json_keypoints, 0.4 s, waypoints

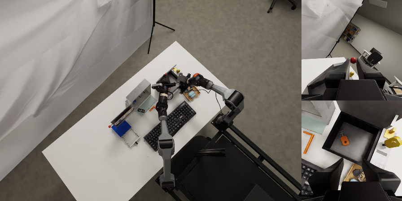R 413 -247 129, 40 14 -91, 38 -92 3, 47. L 503 -171 261, 62 -79 -1, -62 -50 60, 17. Camera 189 252 1434, 21 -19 -96, -68 -73 -1
{"right": {"points": [364.7, -263.6, 237.3, 400.1, -216.0, 127.8, 425.4, -277.7, 129.5]}, "left": {"points": [428.6, -77.0, 262.6, 491.3, -180.5, 272.1, 514.4, -161.9, 249.7]}}

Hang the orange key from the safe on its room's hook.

{"right": {"points": [395.9, -258.5, 226.2, 418.0, -202.1, 117.4, 457.6, -255.5, 118.1]}, "left": {"points": [428.1, -80.6, 260.6, 489.9, -184.5, 270.0, 512.0, -167.4, 248.9]}}
